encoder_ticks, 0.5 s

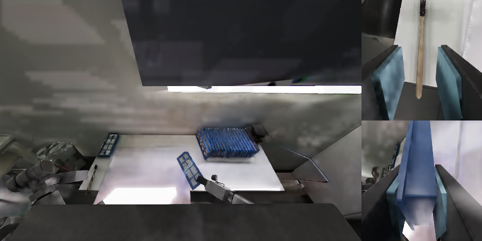R joints 84 -77 36 92 -16 -9 -98, 310 -100 108, 59 73 -36, 17 -54 -82, 17. L joints -97 -104 58 -126 5 101 26, 329 537 104, 42 6 -91, 17 -99 1, 25. Torso joints 14. Base. Camera 72 2 775, 71 0 -70, 0 -100 -1
3007,1169,2459,3089,1867,1942,928,17,948,868,2712,618,2102,3200,2347,25,14,0,0,2048

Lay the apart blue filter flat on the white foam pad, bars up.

3011,1219,2390,2878,2026,2381,1013,0,948,868,2712,618,2102,3200,2347,25,14,0,0,2048
